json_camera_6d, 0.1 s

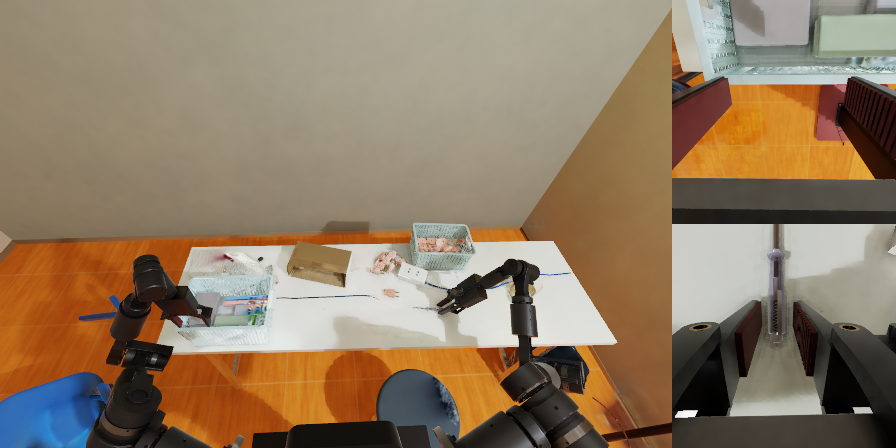R 438 350 1269, -41 58 71, 10 -74 66, 26. L -471 337 1025, -1 66 75, 100 -2 3, 86. Camera 1198, 0 -67 -75
{"right": {"position": [0.438, 0.350, 1.269], "rotation": [-0.905, -0.341, -0.253, 0.096, -0.743, 0.662], "gripper": 0.026}, "left": {"position": [-0.471, 0.337, 1.025], "rotation": [-0.031, -0.754, 0.657, 0.999, -0.017, 0.029], "gripper": 0.086}}

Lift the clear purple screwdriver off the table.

{"right": {"position": [0.438, 0.350, 1.269], "rotation": [-0.905, -0.341, -0.253, 0.096, -0.743, 0.662], "gripper": 0.000}, "left": {"position": [-0.470, 0.335, 1.025], "rotation": [-0.032, -0.753, 0.657, 0.999, -0.016, 0.030], "gripper": 0.086}}
